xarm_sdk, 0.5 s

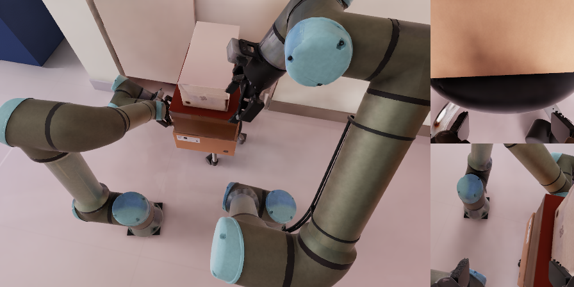R 161 -65 587, -1 42 -91, 100 5 1, 87. L 438 123 136, -17 -79 -59, -98 21 -1, 88. Camera -189 -9 1041, 48 -3 -88, -2 -100 2
right.set_servo_cartesian([160.9, -64.5, 586.5, 179.5, -25.0, 93.1])
right.set_gripper_position(841)
left.set_servo_cartesian([438.0, 123.1, 136.4, -179.3, -53.9, -102.9])
left.set_gripper_position(850)

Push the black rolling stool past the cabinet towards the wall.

right.set_servo_cartesian([160.8, -64.8, 586.2, 179.7, -24.9, 93.0])
right.set_gripper_position(846)
left.set_servo_cartesian([434.2, 106.4, 136.9, -179.4, -53.9, -102.9])
